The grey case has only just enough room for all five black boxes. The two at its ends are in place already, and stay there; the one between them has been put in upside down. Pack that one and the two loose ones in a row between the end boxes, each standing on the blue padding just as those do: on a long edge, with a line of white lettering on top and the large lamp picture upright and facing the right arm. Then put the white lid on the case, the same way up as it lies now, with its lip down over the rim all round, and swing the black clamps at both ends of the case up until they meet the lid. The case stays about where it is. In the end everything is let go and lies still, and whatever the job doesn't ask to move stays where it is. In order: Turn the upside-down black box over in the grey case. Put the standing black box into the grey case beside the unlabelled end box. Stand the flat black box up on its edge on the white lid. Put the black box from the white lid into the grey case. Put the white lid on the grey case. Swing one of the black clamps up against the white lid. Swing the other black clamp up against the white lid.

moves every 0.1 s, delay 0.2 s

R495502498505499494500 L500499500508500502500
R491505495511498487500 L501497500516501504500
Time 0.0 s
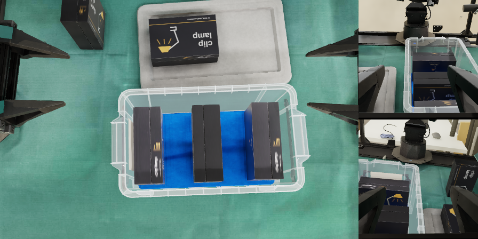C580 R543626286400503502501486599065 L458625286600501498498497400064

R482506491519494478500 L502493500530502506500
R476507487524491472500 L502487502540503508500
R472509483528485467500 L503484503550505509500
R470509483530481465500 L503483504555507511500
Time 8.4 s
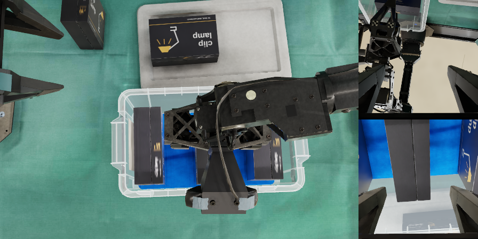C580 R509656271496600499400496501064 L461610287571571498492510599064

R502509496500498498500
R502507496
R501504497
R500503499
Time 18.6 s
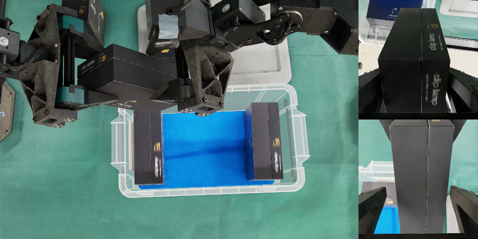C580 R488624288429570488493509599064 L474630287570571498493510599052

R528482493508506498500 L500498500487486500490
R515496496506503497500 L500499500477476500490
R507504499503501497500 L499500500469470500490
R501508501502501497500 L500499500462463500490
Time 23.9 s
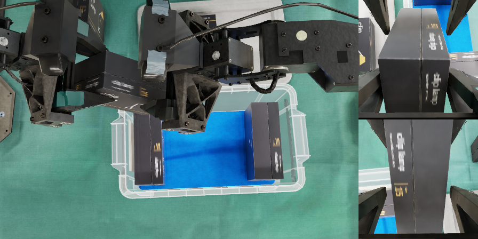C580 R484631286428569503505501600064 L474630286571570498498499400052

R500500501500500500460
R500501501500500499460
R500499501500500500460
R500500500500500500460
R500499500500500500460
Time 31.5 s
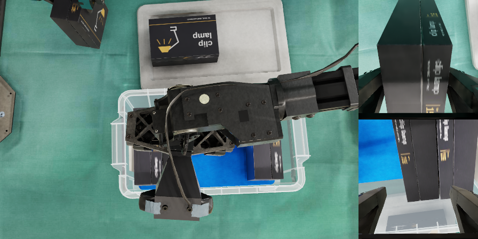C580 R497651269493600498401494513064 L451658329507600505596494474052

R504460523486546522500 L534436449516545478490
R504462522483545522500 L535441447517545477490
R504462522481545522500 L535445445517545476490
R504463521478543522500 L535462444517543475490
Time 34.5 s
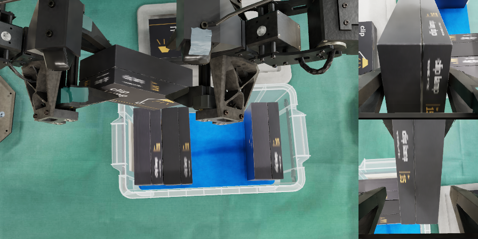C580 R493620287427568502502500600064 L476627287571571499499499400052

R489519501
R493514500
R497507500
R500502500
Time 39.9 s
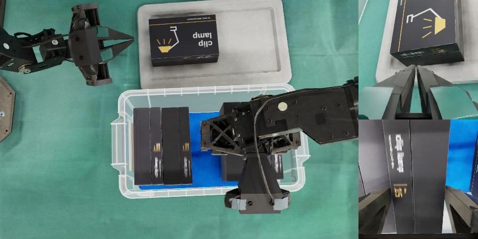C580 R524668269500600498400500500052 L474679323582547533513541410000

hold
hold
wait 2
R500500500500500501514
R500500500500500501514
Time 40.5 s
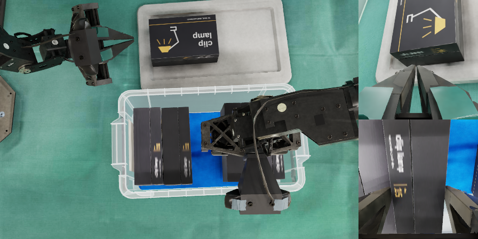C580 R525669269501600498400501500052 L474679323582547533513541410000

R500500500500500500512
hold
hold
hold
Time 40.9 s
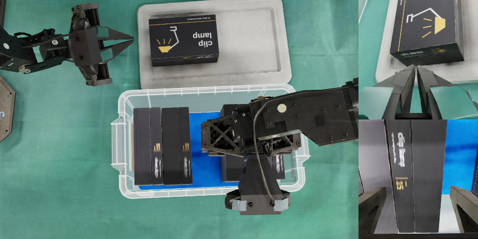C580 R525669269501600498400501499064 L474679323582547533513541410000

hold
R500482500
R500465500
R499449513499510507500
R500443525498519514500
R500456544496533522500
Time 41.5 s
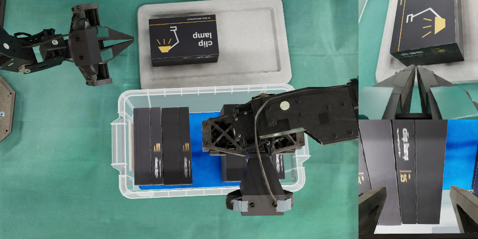C580 R525663269502600498400502500064 L474679323581547533513541410000

R502473558495542526500
R503487565494545528500
R505491565493545529500
R505495565492545531500
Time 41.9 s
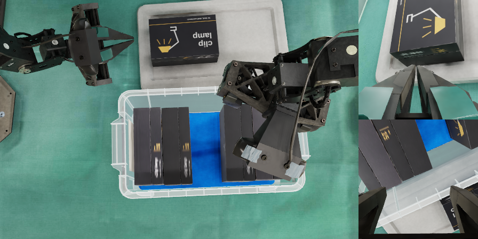C580 R526650283475597498411478540064 L474679323581548533513541410000

R505499566492545531500
R505509567492543533460
R506517567492541533460
R505533558493534530460
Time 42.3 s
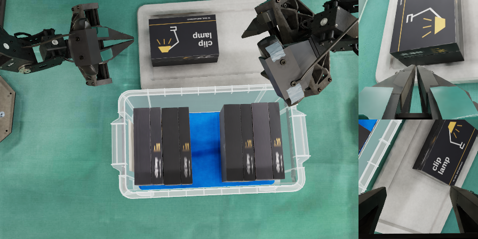C580 R528648306444582513459459581057 L474679323581548533513541410000

R505547549494528526469
R500557528497515515482
R496559514499507506500
R491552504500501501500
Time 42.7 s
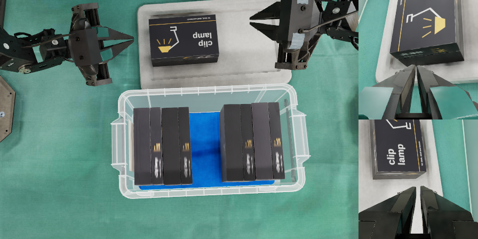C580 R530660324428561533508461592001 L474679323581548533513541410000

R488545501
R492527498
R496513498
R499505499
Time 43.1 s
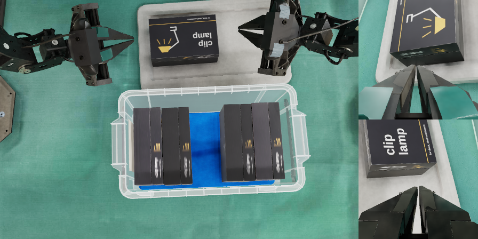C580 R527676327427559535512461591000 L474679323581548533513541410000

R500503500
R500503500
R500503500
hold
hold
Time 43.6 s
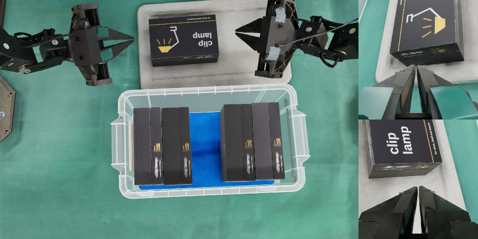C580 R526678327427559535512461591000 L474679323581548533513541410000

hold
hold
R497511500 L502511500
R494522500499499500500 L506522501500501500500
R490527500 L508528501
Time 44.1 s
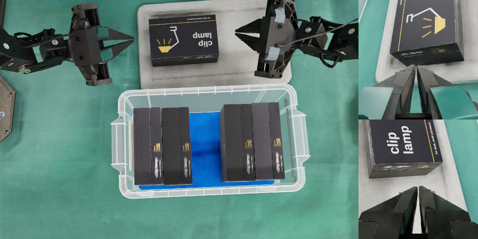C580 R526679327427559535512461591000 L474680323581548533513541410000

R488527500 L511527501500501499500
R486515501501498501500 L513518501
R486506500 L512509501500501498500
R485499501 L513501500
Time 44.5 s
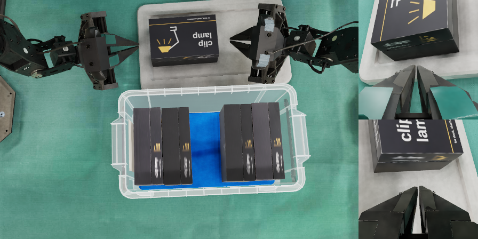C580 R524689327427560533511462592000 L476690324581549533512541410000

R485497499501498502500 L513499501
R485496499 L513498501500501499500
R486495500 L512499500
R489496500 L508499501
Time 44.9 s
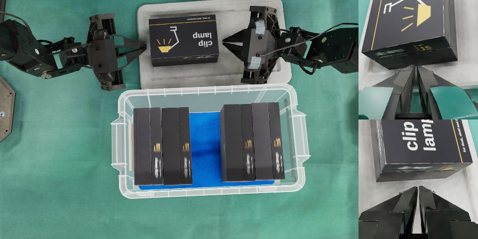C580 R520691326427560532510462592000 L480691324582548532511541410000

R493496500 L505499500
R495497501 L503498500
R495496501 L503498500
R495495501 L503498500
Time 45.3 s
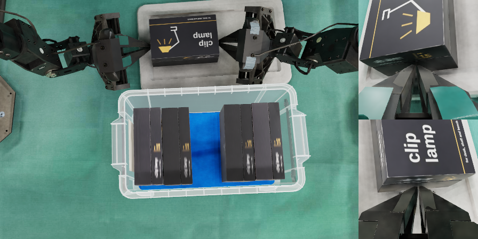C580 R518691326426560532510462592000 L482691324582548531510541409000

R496496500 L503498501
R496496500 L503498500
R496496501 L502498501
R496496500 L502498500
R497496500 L503498500
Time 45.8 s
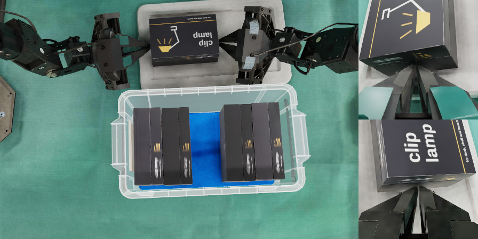C580 R518691327427560532510462592000 L482691324582548532511541409000

R497489500 L502491500
R497482500 L502484500
R497473500 L502474500
R497468500 L502468500
R497468500492506505500 L502468501492496495500
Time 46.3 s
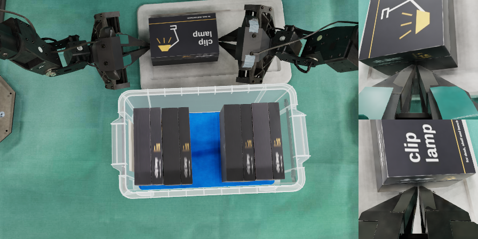C580 R518689326427560532509462592000 L481689324581549531510541409000

R498469501482514509500 L502470501483490491500
R498474502469525515500 L503475503472483487500
R498479504462532519500 L504479504464478484500
R499484505458535520500 L505484505460476482500
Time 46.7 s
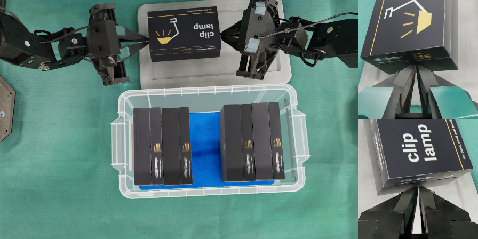C580 R518680326427561531523479595000 L482681323581549530520525405000

R499488504457536520500 L505486505460475482500
R499490504457536520500 L505489505460475482500
R499492504457536521500 L505491505461476482500
R499493505457536521500 L504493505460476482500
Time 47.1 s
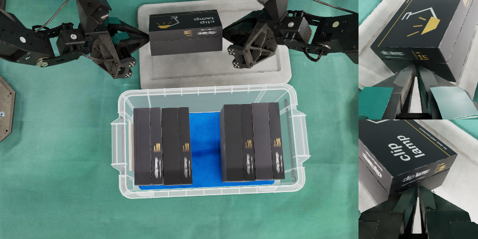C580 R519678327427561532561537570000 L482679324581550531549469419000

R500495505457536521500 L504494505460476482500
R500498504460534520500 L504498505463477483500
R501502504463531518500 L504502504466479485500
R501504500475520513500 L504505502478487489500
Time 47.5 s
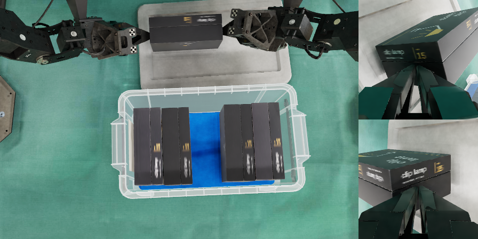C580 R519677328428561533565576503000 L482678325581549532558425468000

R501506497486510507500 L504506501488493493500
R501507496495503502500 L502505501496497496500
R501508496 L501504501
R504506495500500500500 L496502500
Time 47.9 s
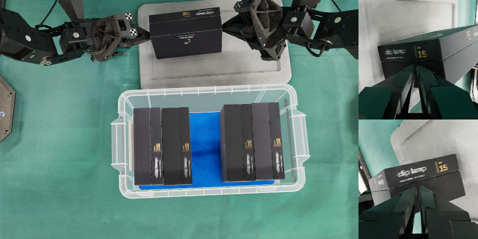C580 R520678330427559534548580464000 L483681326581549532552414500000

R507503495499500501500 L492502499
R512503495499500500500 L487502498500500500500
R517502498499502500500 L482502498500499501500
R516491500504498495500 L481494500503500502500
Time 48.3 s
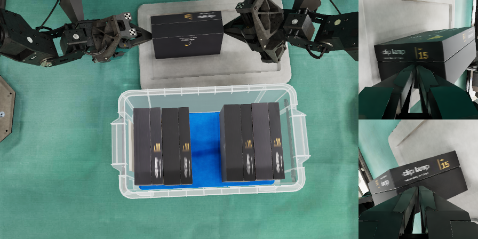C580 R521679329427559534546580462000 L483681326582547532549413501000

R514480501509493491500 L482487501505501502500
R505465500514484482500 L486490502505501502500
R494453500518477476500 L490496502503500502500
R488453499520470472500 L493501501
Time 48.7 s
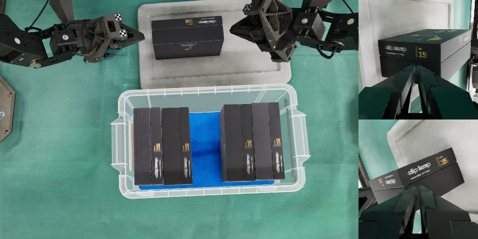C580 R524675328429562533554578470000 L479678325582546533550413499000

R484457496518467471500 L493502501
R483471495516465471500 L494503501
R483482496515463471500 L494503501
R483494496513462472500 L495502501
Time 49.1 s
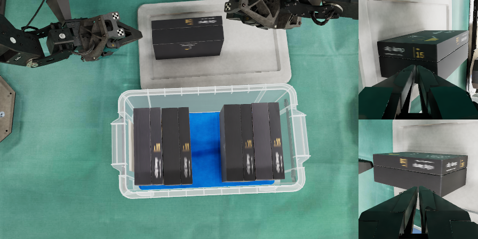C580 R519659328442577526581557513000 L478677325582546534550413498000

R483498496512461473500 L497500501
R482500496510459474540
R483500496509458475540
R483500497506457476540
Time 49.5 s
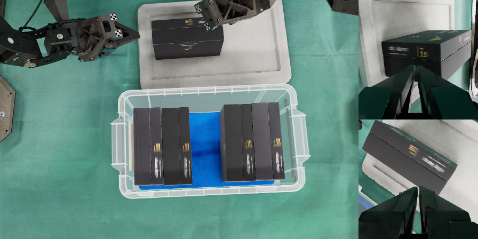C580 R513656326461591515576523561005 L477678325581547534551414497000

R483499497504457477534
R484499498501458479521
R484498497499460481509
R488506498498469485500
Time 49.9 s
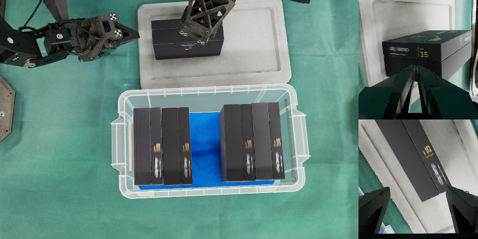C580 R506657325483598506534500594060 L477678325581547534551414497000

R492514498498476489500
R496521499499487494500
R499525500499495497500
R500515500
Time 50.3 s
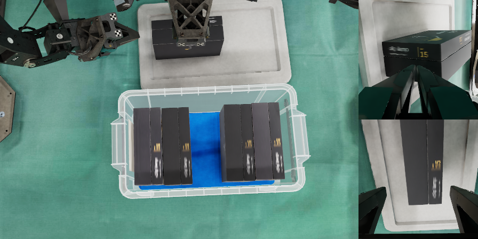C580 R502661324499600500496500600064 L477678325581547534551414497000

R503508500
R504501500
R504501500
R504500500
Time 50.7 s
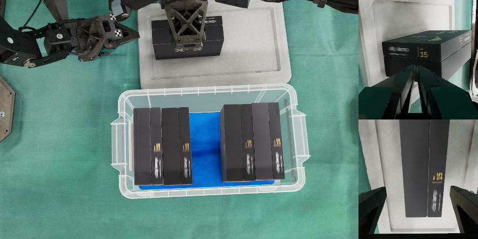C580 R501666324500600500494500600064 L477678325581547534551414497000

R504500500
R503499501
R502498501
R501498501
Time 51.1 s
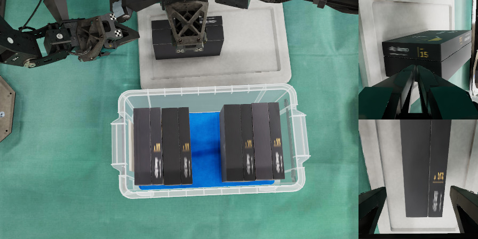C580 R501667324501600500494500600064 L477678325581547534551414497000

R501498501
R501498501
R500497500
R500497500
R500497500
R500497500
R500498500
R500498501
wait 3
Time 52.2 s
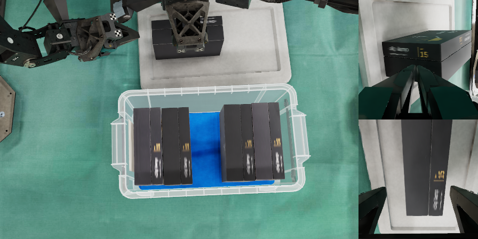C580 R502666324501600500493500600064 L477678325581547534551414497000

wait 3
R500508507
R500517513500501500500
R501522512
R501527507
R500530500
R499530496
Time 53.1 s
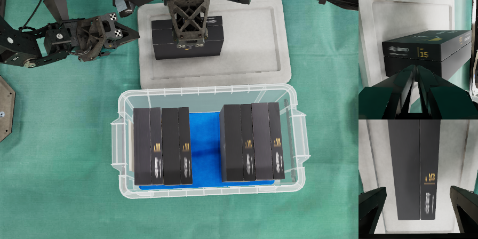C580 R501669327499600500494500600064 L477678325581547534551414497000

R500523496
R501516497
R500512497
R500511497
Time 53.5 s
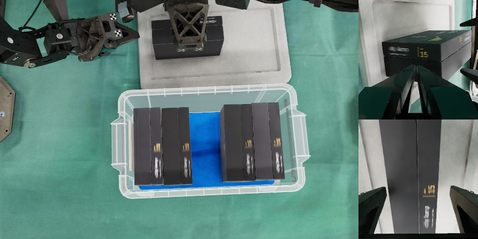C580 R501674328499600500495500600064 L477678325581547534551414497000

R500510497
R500510497
R500507497
R500505497
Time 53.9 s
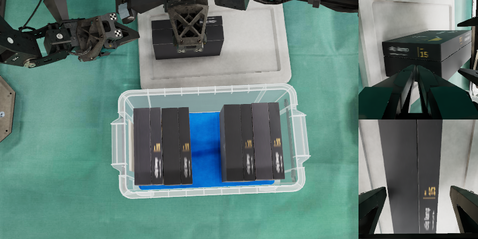C580 R501675327500600500495500600064 L477678325581547534551414497000

R500503498
R500502499
hold
hold
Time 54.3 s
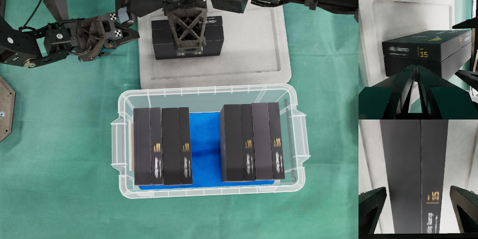C580 R501677327501600500494500600064 L477678325581547534551414497000

hold
R500500501500501500460
R500500501500501500460
R500499501501500501460
R500500501500500500460
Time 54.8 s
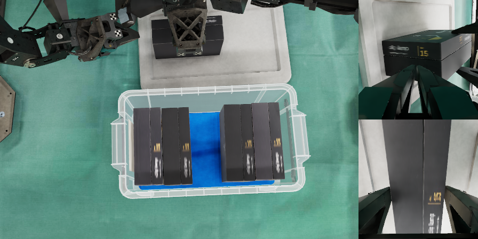C580 R501677327501600500494500600051 L477678325581547534551414497000

R500499501500500500460
R500483501
R500467501
R499443500501501501490
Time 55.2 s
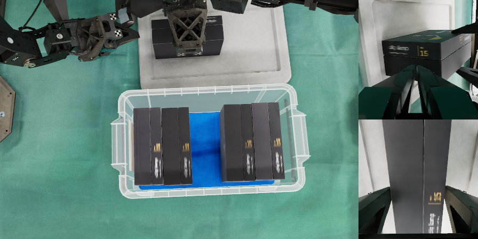C580 R502677327501600499494501600052 L477678325581547534551414497000

R497424500501502503490
R499415490502509504490
R501414481502515504490
R503421465502524503490
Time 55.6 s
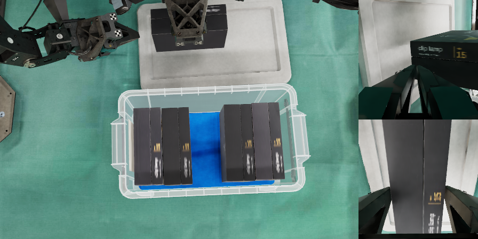C580 R502662326504600499498501600052 L477678325581547534551414497000

R506427454501531503490
R508443443501539503490 L501499500497500509540
R510455437501544504490 L502497500494501517540
R512471433501547504490 L504493500490502527540
